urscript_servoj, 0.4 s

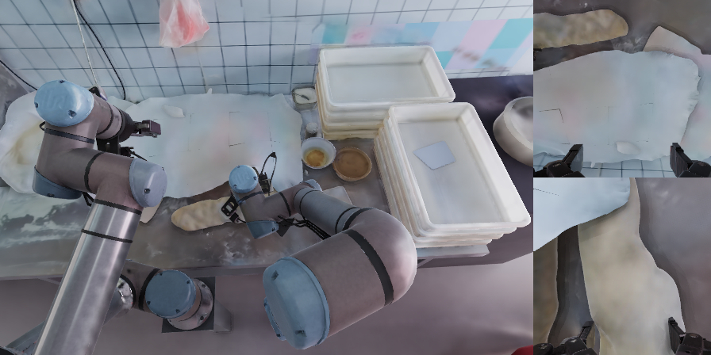R joints 111 -93 142 -152 -93 -81, 322 32 66, 23 5 -97, -95 -21 -24, 73. L joints 73 -127 113 -103 -81 -15, 370 293 420, 49 2 -87, -2 100 1, 88. Camera -143 -32 1041, 50 -1 -86, -5 -100 -1
servoj([1.9435, -1.6253, 2.4782, -2.6563, -1.6171, -1.4109]) # right
rq_move(43) # right
servoj([1.2690, -2.2181, 1.9720, -1.7969, -1.4130, -0.2701]) # left
rq_move(0) # left

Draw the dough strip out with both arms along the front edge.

servoj([1.9432, -1.6344, 2.4752, -2.6460, -1.6156, -1.4124]) # right
rq_move(157) # right
